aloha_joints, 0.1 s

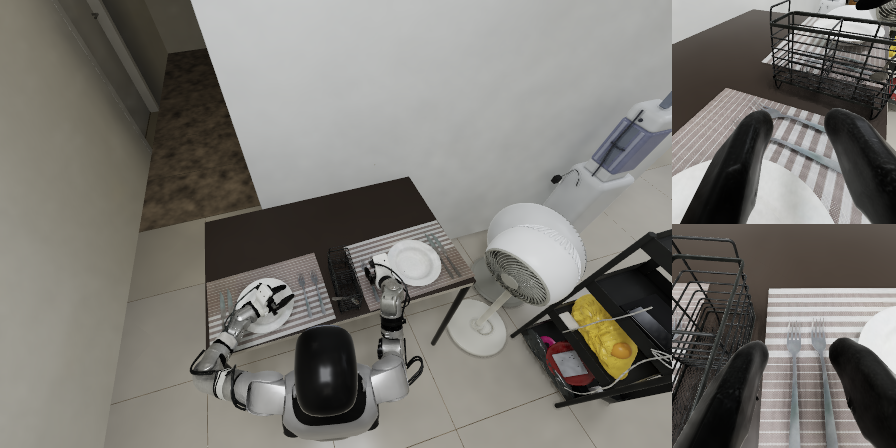R joints -32 -15 -12 -16 -16 75 38, 389 -179 143, 83 19 -52, 22 -97 0, 38. L joints -31 67 -55 11 -66 -18 -33, 334 124 132, 57 -78 -25, -81 -59 0, 31. Camera -123 -26 1061, 62 -4 -79, -9 -100 -3
[-0.545, 1.173, -0.962, 0.190, -1.146, -0.307, -0.574, 0.44, -0.559, -0.268, -0.211, -0.284, -0.272, 1.307, 0.667, 0.55]

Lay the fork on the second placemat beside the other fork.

[-0.545, 1.173, -0.962, 0.190, -1.146, -0.307, -0.574, 0.46, -0.546, -0.272, -0.224, -0.297, -0.270, 1.313, 0.674, 0.56]
